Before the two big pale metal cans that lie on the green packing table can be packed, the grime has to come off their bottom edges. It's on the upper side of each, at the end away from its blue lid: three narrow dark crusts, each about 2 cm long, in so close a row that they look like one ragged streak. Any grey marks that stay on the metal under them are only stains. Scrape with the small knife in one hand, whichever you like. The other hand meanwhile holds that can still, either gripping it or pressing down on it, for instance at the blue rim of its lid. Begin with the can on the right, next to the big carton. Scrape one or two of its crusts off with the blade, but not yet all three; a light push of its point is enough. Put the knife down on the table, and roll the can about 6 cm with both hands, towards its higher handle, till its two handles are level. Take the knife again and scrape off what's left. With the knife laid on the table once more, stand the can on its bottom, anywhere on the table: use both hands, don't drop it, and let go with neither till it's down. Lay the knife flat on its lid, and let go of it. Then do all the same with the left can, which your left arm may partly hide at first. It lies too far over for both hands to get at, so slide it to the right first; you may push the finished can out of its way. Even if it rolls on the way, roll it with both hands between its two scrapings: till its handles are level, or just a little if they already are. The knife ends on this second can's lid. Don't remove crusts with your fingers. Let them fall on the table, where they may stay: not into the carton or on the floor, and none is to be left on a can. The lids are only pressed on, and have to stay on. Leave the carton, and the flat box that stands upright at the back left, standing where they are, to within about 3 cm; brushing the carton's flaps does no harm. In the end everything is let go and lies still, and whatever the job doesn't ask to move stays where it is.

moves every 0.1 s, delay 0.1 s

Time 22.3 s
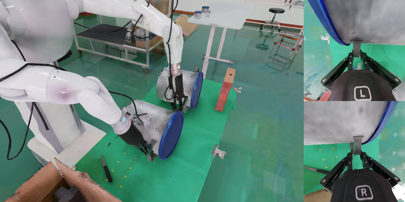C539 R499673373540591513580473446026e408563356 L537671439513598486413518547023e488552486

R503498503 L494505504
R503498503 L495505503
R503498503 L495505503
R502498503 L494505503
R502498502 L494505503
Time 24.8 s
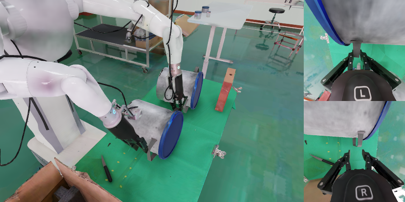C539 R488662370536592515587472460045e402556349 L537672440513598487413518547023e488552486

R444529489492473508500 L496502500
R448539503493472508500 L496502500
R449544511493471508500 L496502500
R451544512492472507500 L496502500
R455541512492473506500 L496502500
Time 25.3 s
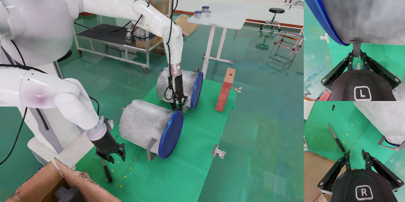C539 R462679368516598515597482515045e398559347 L537672440513598487413518547023e488552486

R461537510493475506500 L496502500
R472528508495481504500 L496502500
R480520508497486503500 L496502500
R491509504498493501500 L496502500
R498503502 L496502500
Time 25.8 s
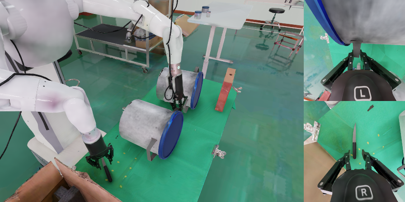C539 R445693372503600509587493549045e398566350 L537672440513598487413518547023e488552486

L496502500
L496502500
L496502500
L496502500
L496502500
L496502500
R499509501 L496502500
R497518501 L496502500
R497520502 L496502500
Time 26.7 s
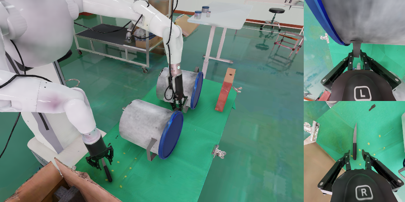C539 R445696372504600508587493549045e398567350 L537672440513598487413518547023e488552486

R499517503 L496502500
R501514503 L496502500
R501513502 L496502500
R501509502500500500488 L496502500
R501505503500500500488 L496502500
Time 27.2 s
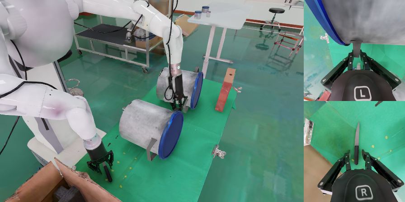C539 R444704372504600508587493549043e398572353 L537672440513598487413518547023e488552486

R502502502500499500460 L496502500
R501500501500500500465 L496502500
R501500501501500500478 L496502500
R501500501501500500484 L496502500
R501500501500500500484 L496502500
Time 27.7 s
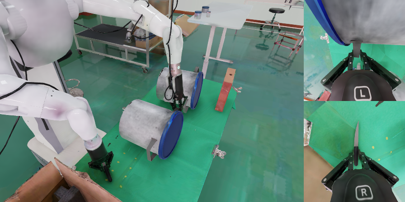C539 R444705372503600508586493550017e399572354 L537672440513598487413518547023e488552486

R500500501500500500484 L496502500
R501484502500499499490 L496502500
R502469503501498499490 L496502500
R512456510502489493490 L496502500
R519451521505482487490 L496502500
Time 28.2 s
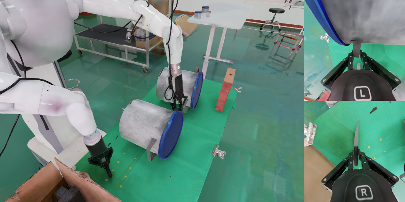C539 R446697375505599510584490554017e397568351 L537672440513598487413518547023e488552486

R524448527508478486490e477483480 L496502500
R525447527510477487490 L496502500
R525446532511477486490 L496502500
R524447532510478485490 L496502500
R525447532509478484490 L496502500
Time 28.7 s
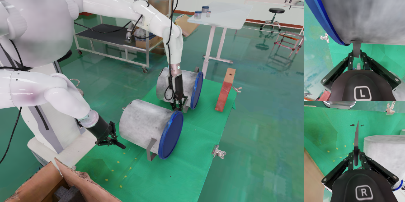C539 R458670392521592532547462580017e389560342 L537672440513598487413518547023e488552486

R525446532508479483490 L496502500
R525446532506480482490 L496502500
R525446533505480481490 L496502500
R528451538505480480490 L496502500
R530456542505480480490 L496502500
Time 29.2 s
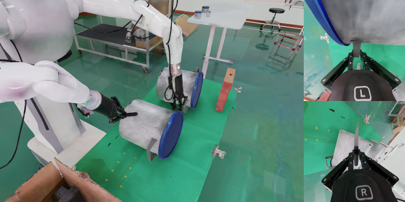C539 R471643410532578553496445583017e387558341 L537672440513598487413518547023e488552486

R530469546503483481490 L496502500
R530479547502486482490 L496502500
R523488537501490486490 L496502500
R518492527501494490490e509516511 L496502500
R509496513500497494490e504511507 L496502500
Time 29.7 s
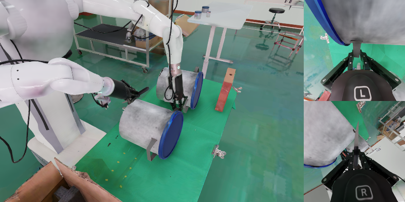C539 R485630430539565565458450576017e393563346 L537672440513598487413518547023e488552486

R502498506 L496502500
L496502500
R502499499 L496502500
R501500499 L496502500
R501499499 L496502500
L496502500
L496502500
R515497501 L496502500
R529494503 L496502500
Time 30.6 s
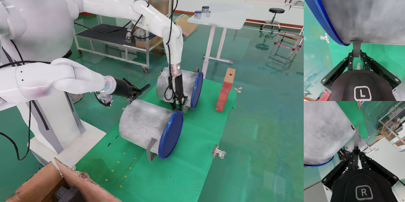C539 R487630433540564566456451575017e395566348 L537672440513598487413518547023e488552486

R528497504 L496502500
R521505501 L496502500
R509511500 L496501500
R500509505 L496502500
R494507506 L496502500
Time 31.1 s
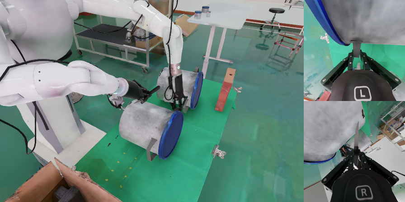C539 R497632432541564566455451575017e403565353 L537672440513598487413518547023e488552486

R493505506 L496501500
R491504505 L496501500
R490504504 L496502500
R491504503 L497502501
R490504504 L497501501
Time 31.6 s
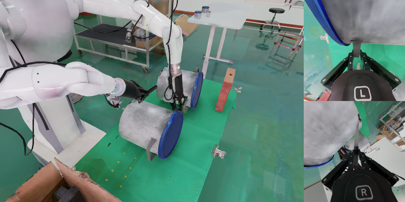C539 R494633435541563566455451575017e401567352 L537672440513598487414518547023e488552486

R490503504 L497501500
R492502503e496496495 L497501500
R493495499501503503490 L497501500
R494487496502506506490 L497501500
R498487487504511510490 L497501500
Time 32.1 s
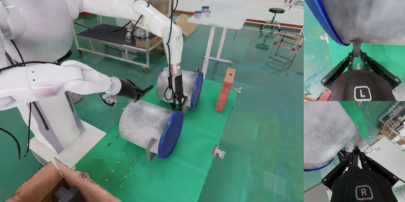C539 R489632436540564566459448575017e398565350 L537672440513598487414518547023e488552486

R499493480505515514490 L497501500
R498497481504513513490 L497501500
R498497487503510509490 L497501500
R499499493502505505490 L497501500
R500500497 L497501500
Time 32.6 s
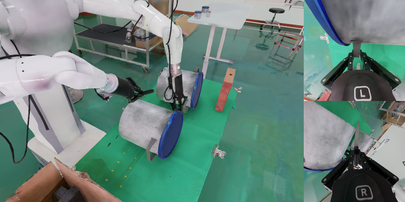C539 R489629429541567562487437577017e397559346 L537672440513598487414518547023e488552486

L497501500
R499499502 L497501500
R499499501 L497501500
L497501500
L497501500
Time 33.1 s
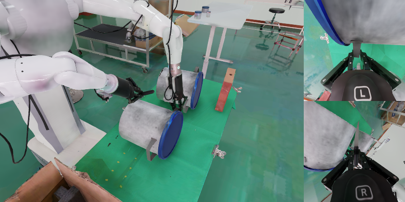C539 R489629428541567562488437577017e396559346 L537672440513598487414518547023e488552486

L497501500
L497501500
R494506486500507506490 L497501500
R488512472501515513490 L497501500
R484520454500521518490 L497501500
R480523445500524521490 L497501500
R476528444500526522490 L497501500
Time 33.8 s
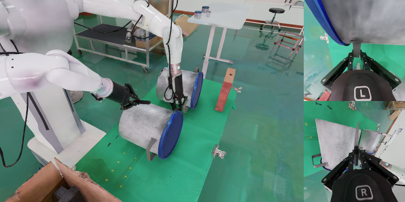C539 R483635416539575554521436574017e393555343 L537672440513598487414518547023e488552486

R476530445500527522490 L497501500
R474535449500528520490 L497501500
R473538452500530519490 L497501500
R470543457499530518490 L497501500
R470545460499531517490 L497501500
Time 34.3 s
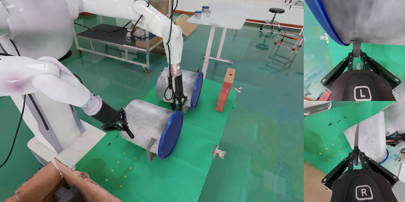C539 R470652390531588536577454545017e388551340 L537672440513598487414518547023e488552486

R469547464499531516490e493516500 L497501500
R470547464499532516490e496519503 L497501500
R473547476498532514490 L497501500
R478547486497532513490 L497501500
R485546503496530511490 L497501500
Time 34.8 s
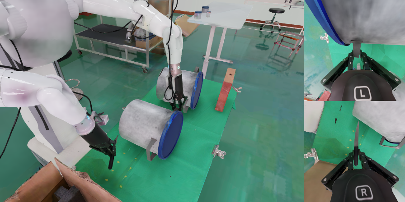C539 R456676373521596517597481487017e388558342 L537672440513598487414518547023e488552486

R490545510495531510490 L497501500
R493542517495528509490 L497501500
R494540517495525509490 L497501500
R496534513497514505490 L497501500
R498529509499504502490 L497501500
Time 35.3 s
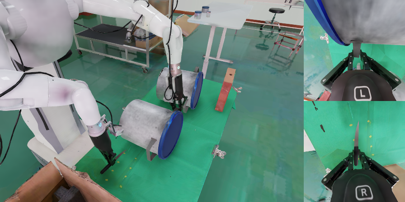C539 R452697377510599501579493439017e401569354 L537672440513598487414518547023e488552486

R498520501 L497501500
R499512502 L497501500
R500507501 L497501500
R499505500 L497501500
R499503501500499500528 L497501500
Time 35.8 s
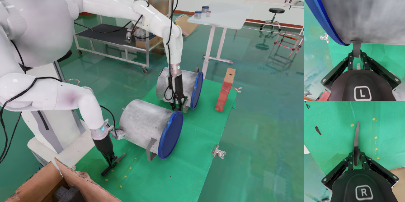C539 R451704378509600500577493437017e403575359 L537672440513598487414518547023e488552486

R499502501500499500528e497506502 L497501500
R499502500500500500523e497506502 L497501500
R498502499500500500507 L497501500
R498501498 L497501500
L497501500
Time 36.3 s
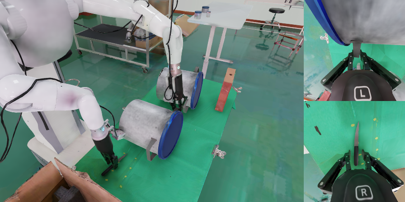C539 R451705378509600500578493437044e403576359 L537672440513598487413518547023e488552486

L497501500
L497501500
L497501500
L497501500
R500484500500500500508 L497501500
R502467500501500500508 L497501500
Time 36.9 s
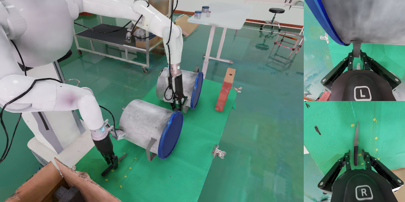C539 R451704379509600500578493437045e402575358 L537672440513598487414518547023e488552486

R518451496504498496506 L497501500
R529445493507497493500 L497501500
R541447490508498490500 L497501500
R547451490507498488500 L497501500
R551454491507499487500 L497501500
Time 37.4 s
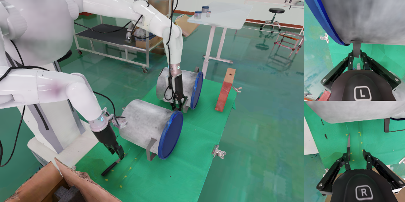C539 R463680377519598511581491442052e399563350 L537672440513598487414518547023e488552486

R552455491507498487500 L497501500
R550461492507498488500 L497501500
R548466494507499489500 L497501500
R538483496506500492500 L497501500
R531498499504500494500 L497501500
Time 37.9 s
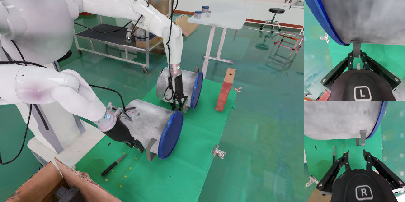C539 R488661373538590523581481444052e399558347 L537672440513598487414518547023e488552486

R516504502502500498500 L497501500
R506501505 L497501500
R502498504 L497501500
R501498502 L497501500
R501498501 L497501500
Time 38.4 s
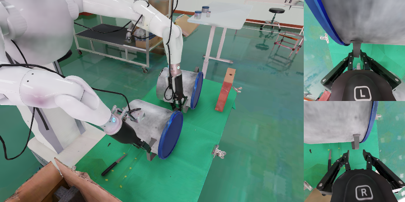C539 R493662373540588525580479444052e402560350 L537672440513598487414518547023e488552486

L497501500
L497501500
L497501500
L497501500
R504509502 L497501500
R508518504501500499500 L498501500
R508521508 L498501501
R507519508 L498501500
R508515508
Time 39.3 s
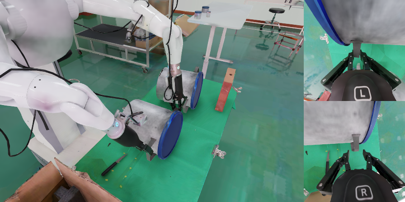C539 R496668373541587526580479443052e404563353 L537672440513598487414517547023e488552486

R507513507
R504507505500500500460
R502503504500500500460
R501501501500500500460
R500501499500500500478
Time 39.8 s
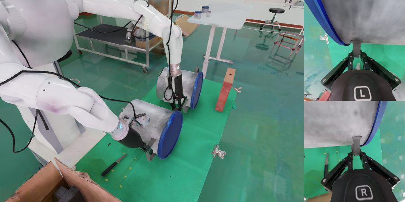C539 R498671376541587526580480443023e407565356 L536672440513598487413517547023e488552486

R500501499500499500478
R500501500499499500478
hold
hold
hold
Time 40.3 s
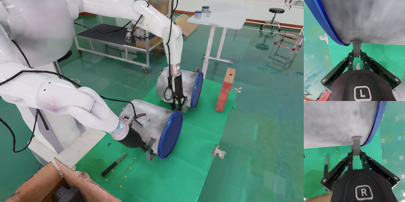C539 R498671376541587526580480443023e407565356 L536672440513598487413517547023e488552486

hold
R499494500501498497490 L498493500497501501490
R499487501502497494490 L497487500493502501490
R499478500503497491490 L499478498489502499490
R500472499502497489490 L503472496486502496490
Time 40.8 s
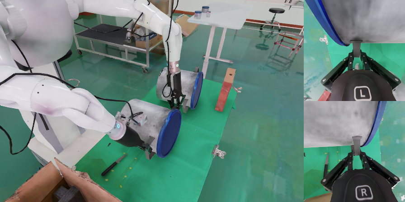C539 R497669377544585530581476447022e402566353 L534670442510598482415518549022e488551495

R501471497502497487490 L506469493484503494490
R502472497502496486490 L508470493483503494490
R501472497502497486490 L508470493482504493490
R501472498501497486490 L508469493481504492490
R501472498500497485490 L508468493480503492490
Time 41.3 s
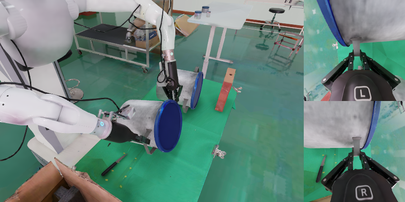C539 R496656379558572537579459455020e384570345 L532659442515589457422537550020e484551523

R501472498500498484490 L509467494481502491490
R501474496499499484490 L511468492483502490490
R501475494498499484490 L512468490484502490490
R502477490497500484490 L513471485485502489490
R503477486497502485490 L515473482487501488490
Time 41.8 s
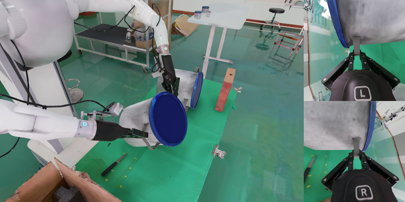C539 R495646378573556538568436463018e367577344 L531649439521571432435562544018e472556541

R505479480496503485490 L517476476488500488490
R506481477495504486490 L518478473489500487490
R506486473494507487490 L519483469489500487490
R506489471492508487490 L519485466489500487490
R506492469492509487490 L520488464490499487490
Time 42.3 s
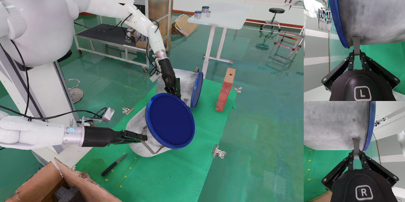C539 R495642368586541528549418471018e355586350 L535643427531552420454581535018e466568542

R506493470492509488490 L521490464490498487490
R505494482497507493490 L517489477493497493490
R506495482497506492490 L516490477493495494490
R507494476494507489490 L521491470492495488490
R506494480498506492490 L516491475493496492490
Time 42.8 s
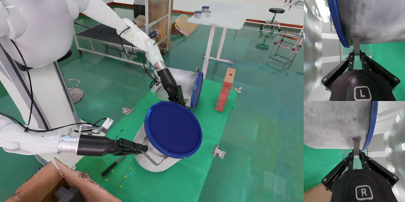C539 R496643355595530512532407481018e350597362 L540644413540537416471592526018e460586532

R506496483498506493490 L515493477494495494490
R508495478495506491490 L520492471493494490490
R506494482498505493490 L515492476494495495490
R506492482500506494490 L512492477494496497490
R508492482498505493490 L517489475494496494490
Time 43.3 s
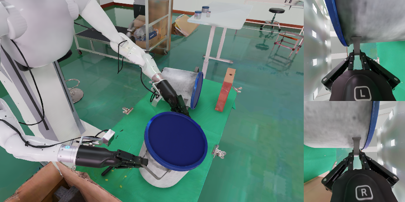C539 R497646344598521500521403487018e354605374 L544647401549526417481596519018e453600515

R507491484499504494490 L513488478494497497490
R507487485500504495490 L511485481495498498490
R508486486500504496490 L512484482496497497490
R508486485500504496490 L511484481496497498490
R507486489499502496490 L509485486496498499490
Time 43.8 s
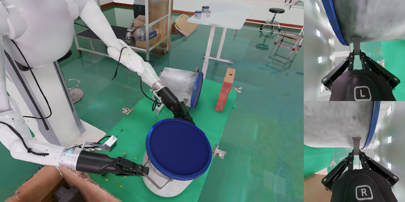C539 R498648337598518492517402489018e360608378 L547649392554521418486598515018e451603501

R506486493500501497490 L509485489497498499490
R506485493500501497490 L508484489497498499490
R506485491500502497490 L508484488497498498490
R507485491500502497490e501497494 L508484488497498498490
R507485493500501497490e501497493 L507484490497499499490e504498497
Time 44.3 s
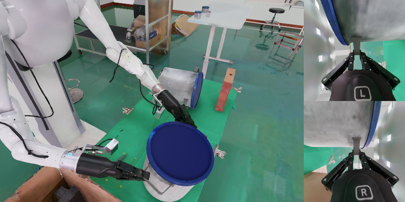C539 R499648333598517488516402489018e362608378 L549649388556520420486598515018e450604496

R506486494 L506484491498499499490e504498500
R505486494500501498490 L506485491498498500490
R505485496 L506485492
R504487497 L504486494
R503489499 L504486495
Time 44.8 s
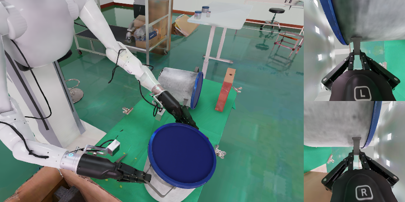C539 R500647330598517487516402489018e362607377 L550649386558521421485598514018e450604495

R503488499 L504486495
R504488499 L504486495
R504488499 L504486495
R503489500 L503487496
R502492501 L502491498
R502496501 L501495499
R501498502 L501498500
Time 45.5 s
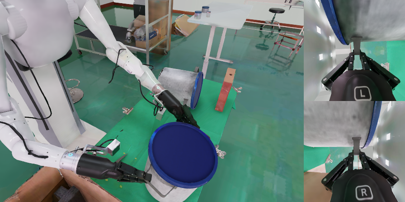C539 R501645330598516486514402489018e362607376 L551646385558519421486598513018e450603495

R501498502 L500498499
R501499501
hold
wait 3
R500506501500499502490 L499506500502500500490
R500511501501499503490 L499512500503500501490
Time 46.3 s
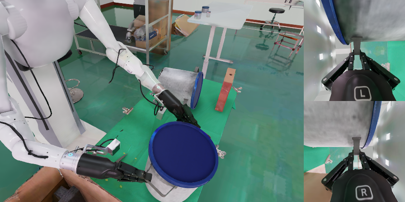C539 R501645330598516487514402488018e362607376 L551645385558519421486598512018e451603495

R500513500500500503490 L499514500503500501490
R500512500500500503490 L499513499503500501490
R496511503499500503490 L495511502
R492512505497500503490 L491512505502501500490
R488515508496499503490 L487514508501502499490
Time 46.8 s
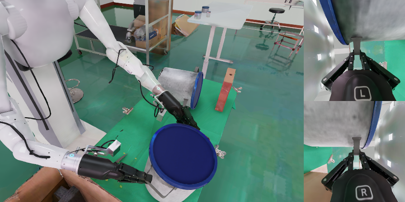C539 R501648331597519487517402489018e362607376 L551649386559522422484598515018e451603494

R487517509497499504490 L486515508501503499490
R488516508498500504490 L488514507
R489517506498500504490 L489514506502502500490
R490517506498500504490 L489514506
R491517506498500504490 L490515506
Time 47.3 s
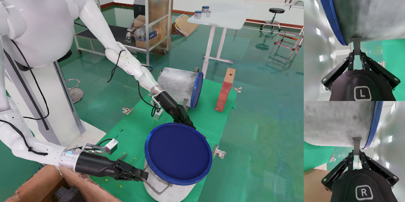C539 R497650334597520487519402493019e357608378 L547651388557520420487598515019e449604496

R491517505498500504490 L490515506502502500490e502499507
R491517505498500504490 L490515506502502500490e503498507
R491518506498500504490e490499499 L491516506502502501490
R492516505499500504490e492499498 L493515505
R493516502501500504490 L494513503
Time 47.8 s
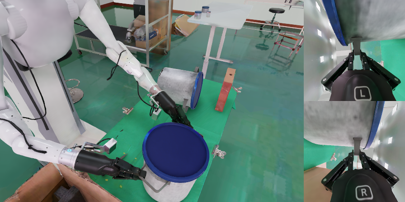C539 R495651336597521487521402497019e355608379 L545652390555519419489598515021e450604498

R494515501 L495512502
R494514502 L495513503503500501490
R494514502 L495513503503500501490
R495514502 L496513503
R495513503 L496514504
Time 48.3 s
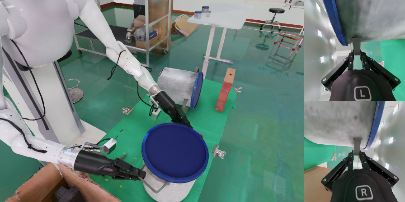C539 R495652335597522487522403497019e354608378 L545652390555519419489598516021e449604499

R495513503 L496514504
R495513503 L496513503
R493516504500500502490 L494515505
R491518506 L492517507501500500490
R492517505 L493516506
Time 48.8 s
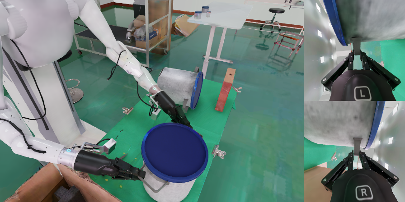C539 R494652336597522487522402498019e354608379 L544653390555518419490598515021e449604499

R491517504 L493515505
R490519505500501502490 L492516505
R491518505 L492517505502500501490
R491518505 L493517506501500500490
R490519505 L492518506
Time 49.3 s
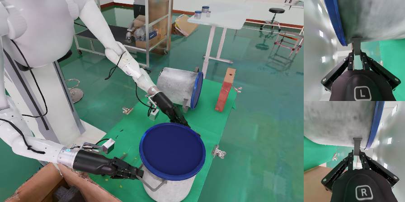C539 R493654338597521486521402499020e354609382 L542654392555516418492599514022e448605498

R491517505 L493518506
R493516504 L495517505502499502490
R494515503 L495517504503499502490
R495514503 L496516504503500502490
R495514503 L496516504503500502490e502499501
